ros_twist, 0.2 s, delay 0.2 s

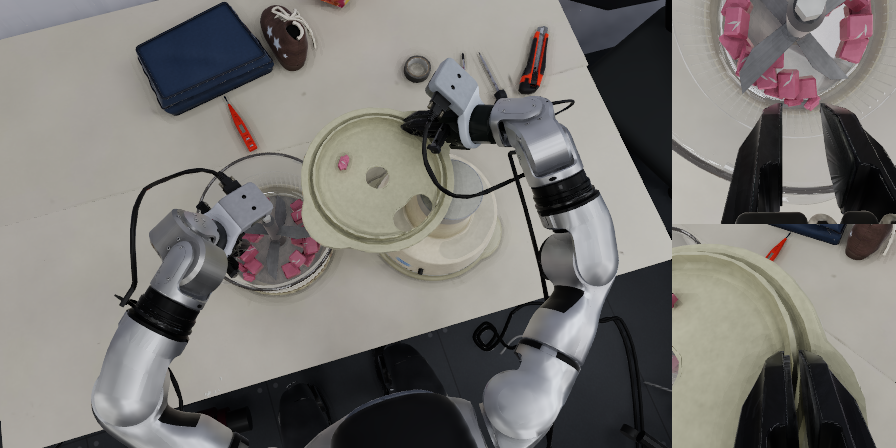R 399 -165 208, 51 63 -59, 70 -70 -13, 7. L 322 122 151, 14 -21 -97, -90 -43 -4, 20. Camera 138 30 831, 24 -7 -97, -30 -95 0

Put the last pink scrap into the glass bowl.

right_twist: {linear: {x: 0.014, y: -0.036, z: 0.001}, angular: {x: 0.00, y: 0.01, z: -0.20}}
right_gripper: {position: 0.000}
left_twist: {linear: {x: 0.051, y: -0.062, z: 0.062}, angular: {x: -0.14, y: -0.25, z: 0.04}}
left_gripper: {position: 0.021}
